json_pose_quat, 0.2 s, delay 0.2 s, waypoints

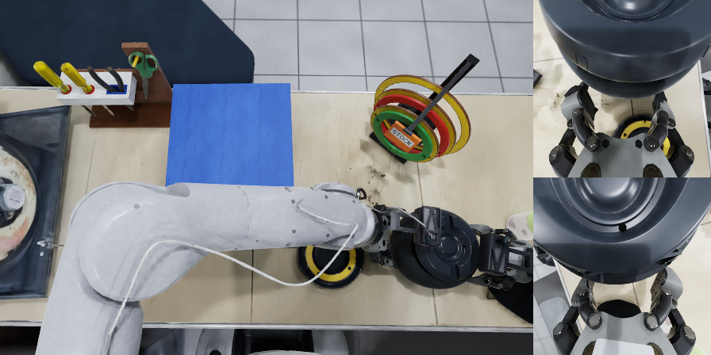R 275 -386 55, 15 57 -81, 97 -25 0, 104. L 302 -237 57, -8 -69 -72, -99 12 -1, 99. Camera 240 37 753, 28 0 -96, 1 -100 0
{"right": {"position": [0.275, -0.386, 0.055], "rotation": [0.188, -0.753, -0.581, -0.246], "gripper": 0.104}, "left": {"position": [0.302, -0.237, 0.057], "rotation": [0.279, 0.614, -0.694, 0.252], "gripper": 0.099}}

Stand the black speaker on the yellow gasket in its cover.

{"right": {"position": [0.276, -0.373, 0.064], "rotation": [0.201, -0.747, -0.579, -0.258], "gripper": 0.086}, "left": {"position": [0.293, -0.247, 0.069], "rotation": [0.292, 0.610, -0.691, 0.255], "gripper": 0.086}}
